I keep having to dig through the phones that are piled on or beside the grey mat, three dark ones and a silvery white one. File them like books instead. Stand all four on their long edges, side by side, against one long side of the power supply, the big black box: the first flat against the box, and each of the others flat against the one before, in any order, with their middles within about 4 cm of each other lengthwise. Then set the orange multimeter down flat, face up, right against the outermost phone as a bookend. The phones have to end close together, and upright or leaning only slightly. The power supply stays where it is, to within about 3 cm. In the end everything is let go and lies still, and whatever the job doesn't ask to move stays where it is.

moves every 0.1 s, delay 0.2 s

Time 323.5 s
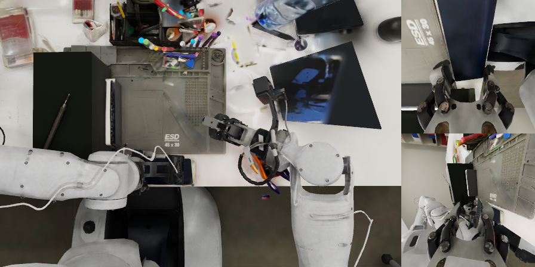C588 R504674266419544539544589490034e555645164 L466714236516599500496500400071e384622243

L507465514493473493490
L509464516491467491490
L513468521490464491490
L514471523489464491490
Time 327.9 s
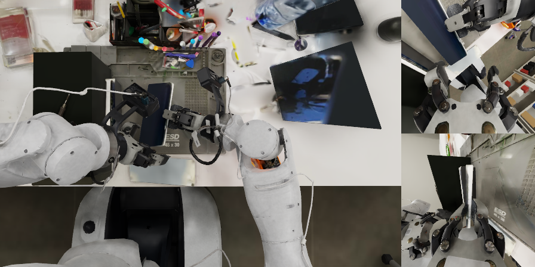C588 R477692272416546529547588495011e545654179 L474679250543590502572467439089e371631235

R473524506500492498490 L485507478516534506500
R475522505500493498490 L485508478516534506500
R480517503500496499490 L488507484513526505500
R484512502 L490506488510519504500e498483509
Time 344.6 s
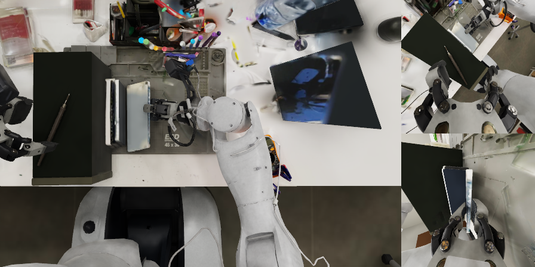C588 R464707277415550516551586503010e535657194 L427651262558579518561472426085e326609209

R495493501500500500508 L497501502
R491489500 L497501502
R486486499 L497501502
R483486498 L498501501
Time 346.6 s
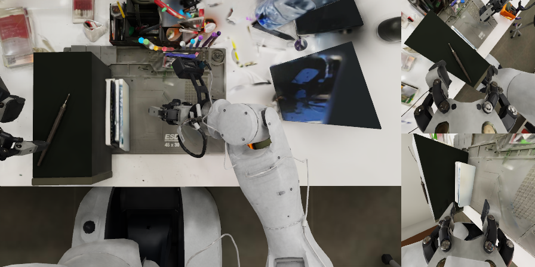C588 R479689273428566521569571515069e551649186 L424652262558579519561474425085e324607206

R572500473512497479522
R573503471511498478510
R572507468510498478500
R571510467510497478500
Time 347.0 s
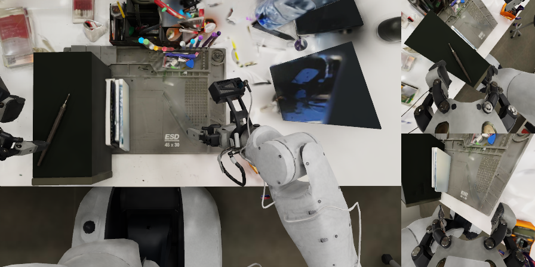C588 R508686263449580532585544528114e566634170 L424652262558579519561474425085e324607206

R567518467509498480500
R563522469509499481500
R545520475506500486500
R528516482504500491500
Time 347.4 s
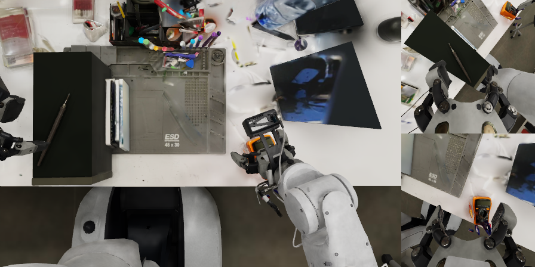C588 R532690254470585542592515537115e568623152 L424652262558579519561474425085e324607206

R513508492502500496500
R505504496
R503501500
R502501500
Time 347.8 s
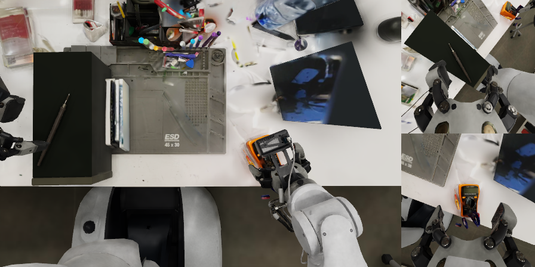C588 R545696246482586548593499538115e563620141 L424652262558579519561474425085e324607206

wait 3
R501505500
R500511501
R500523502
R499531503
R499530501
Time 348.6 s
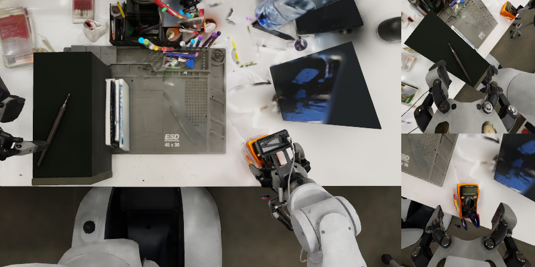C588 R545699247482586548593498537115e564621142 L424652262558579519561474425085e324607206

R499525501
R500517501
R500511501
R500506501500500500460
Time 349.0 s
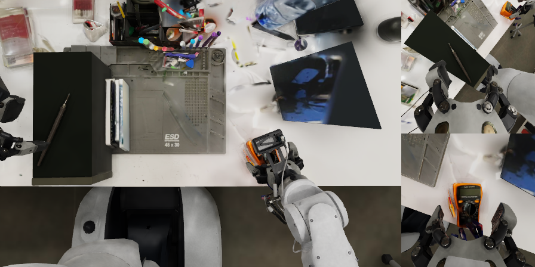C588 R545709247482586548593499537115e564624145 L424652262558579519561474425085e324607206

R500503500500500500460
R500501500500500500460
R500501500500500500466
R500500500500500500478
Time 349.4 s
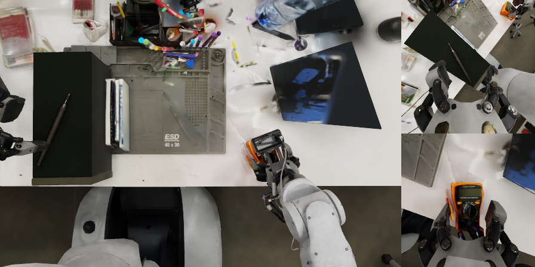C588 R545712247482586548593499537078e564625146 L424652262558579519561474425085e324607206

R500499500500500500482
R497492502500499500482
R495486503500497500482
R478480513501488500490
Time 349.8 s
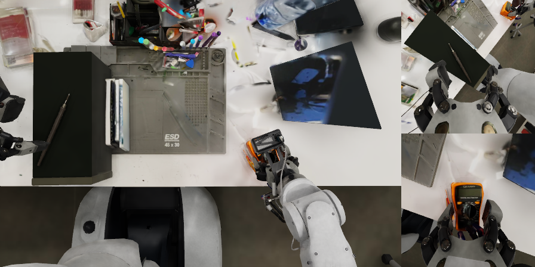C588 R545712247482586548593499537069e565625147 L424652262558579519561474425085e324607206

R464479521501480500490
R448482528501473500490
R441487530501469500490
R437492530501468500490
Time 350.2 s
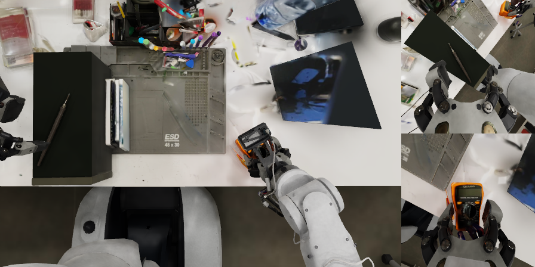C588 R538707250475586544586500550069e568623152 L424652262558579519561474425085e324607206

R439494530502469500490
R436495529503469500490
R433496529502469501490
R431498525502469502490
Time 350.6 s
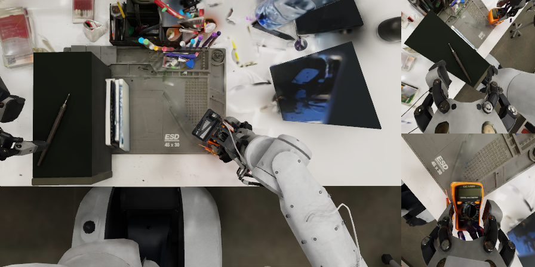C588 R514705259459587527556500583069e570629173 L424652262558579519561474425085e324607206

R432498524502470501490
R435501518501476501490
R437502516501481501490e466507549
R455502509501489501490e481498535
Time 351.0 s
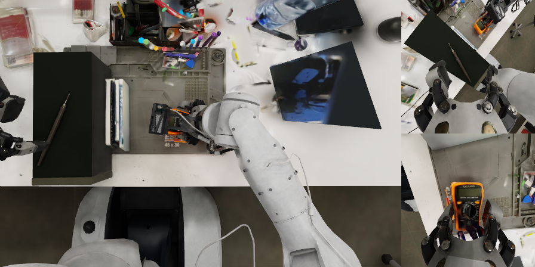C588 R485706268450586505511500599069e555644196 L424652262558579519561474425085e324607206

R473500506501496500490
R490500504
R495499501
R498498502
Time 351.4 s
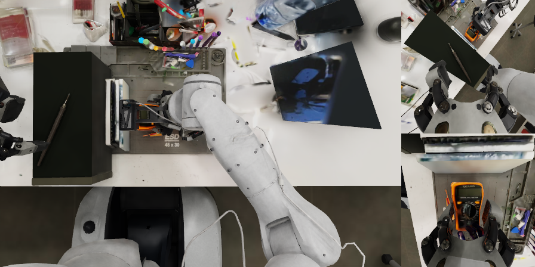C588 R470708271449586499498500600069e547646208 L424652262558579519561474425085e324607206

R499498502
R499498501e503497503
R499498501
R499498501
R499498500
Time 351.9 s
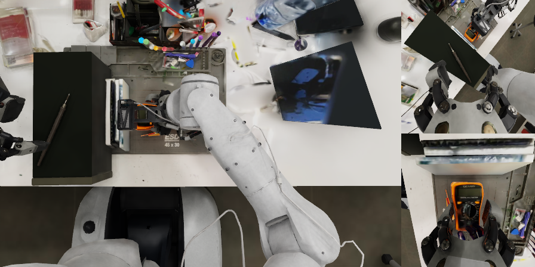C588 R470708272449586499498500600069e546646209 L424652262558579519561474425085e324607206

R499499500
hold
hold
hold
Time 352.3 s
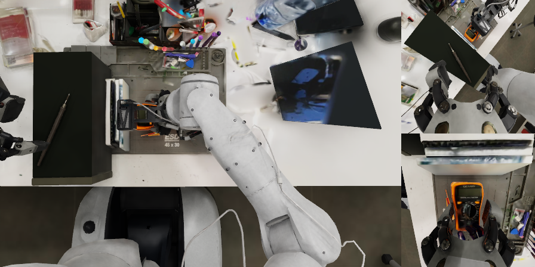C588 R469708272449586499498499600069e546645209 L424652262558579519561474425085e324607206

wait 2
R498501500500499500490
R496503500
R492505500501498500490
R488507499e500492512
R488506499500498501490e502489515
R494505500
R497504501
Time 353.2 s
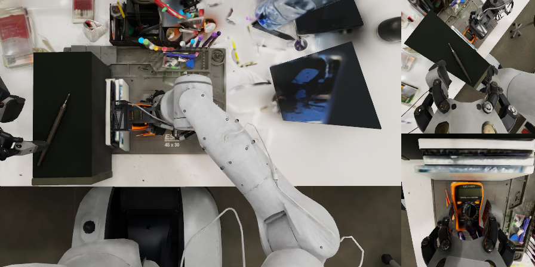C588 R466709272448586499497499600069e546645211 L424652262558579519561474425085e324607206

R496503500
R496502500e503491509
R498501500e505488511
R501501500500499499537
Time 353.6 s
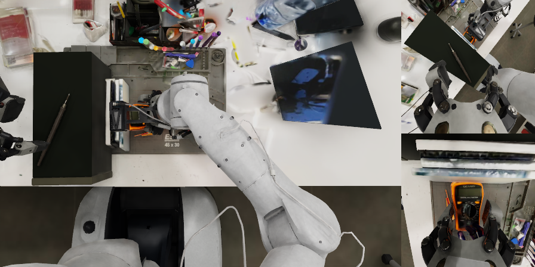C588 R464711272449586499495498600069e546643214 L424652262558579519561474425085e324607206

R501501500500500499537
R500501499499500500529
R501502498499500500510
R501502499
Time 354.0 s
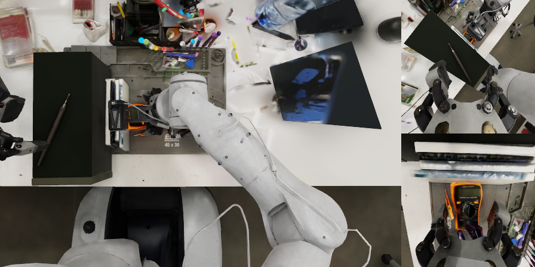C588 R464710272449586499495498600095e547640216 L424652262558579519561474425085e324607206

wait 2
R501494499
R501487499
R502471501
R504457503
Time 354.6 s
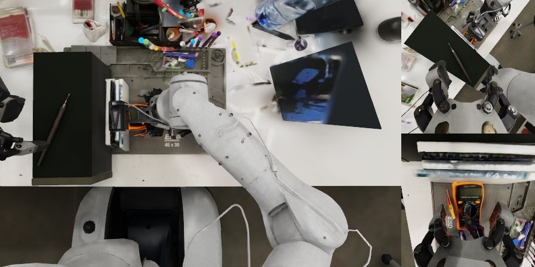C588 R464710271449586498495500600105e548640216 L424652262558579519561474425085e324607206

R504456505e515479509
R504462505e513479509
R504478502
R502490502
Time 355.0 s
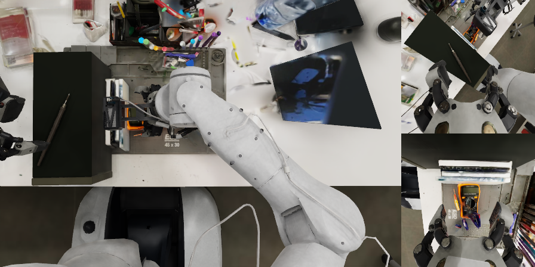C588 R465695271448585498495500600105e552635218 L424652262558579519561474425085e324607206

R501498500
hold
hold
hold
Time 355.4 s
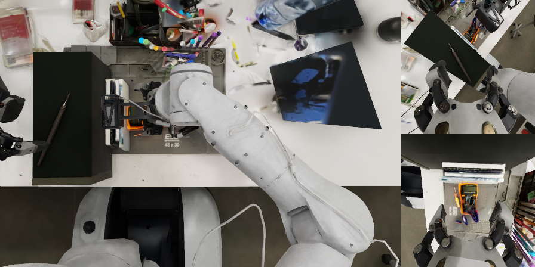C588 R466692272448586498495499600105e554632219 L424652262558579519561474425085e324607206

hold
hold
hold
hold
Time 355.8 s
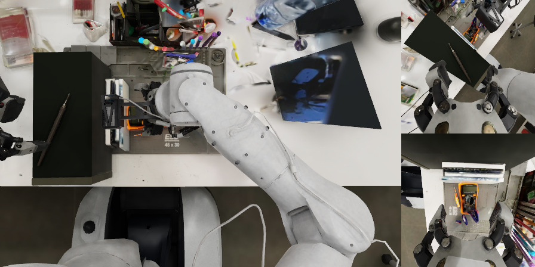C588 R466692272449586498495499600105e554632219 L424652262558579519561474425085e324607206

hold
hold
hold
hold
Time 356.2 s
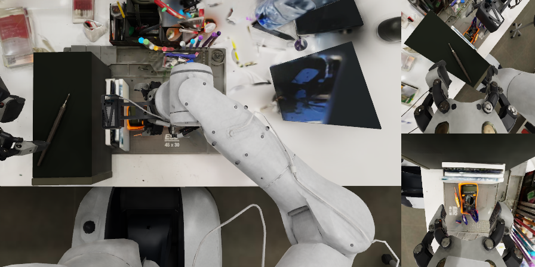C588 R466691272449586498495499600105e554632219 L424652262558579519561474425085e324607206

hold
hold
hold
hold
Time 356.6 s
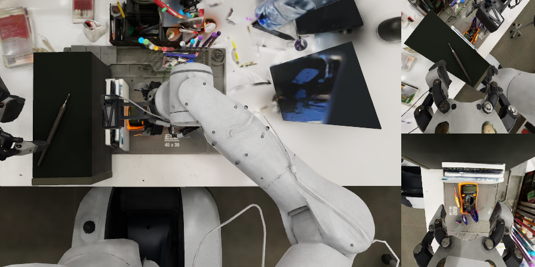C588 R466691272449586498495499600105e554632219 L424652262558579519561474425085e324607206

done
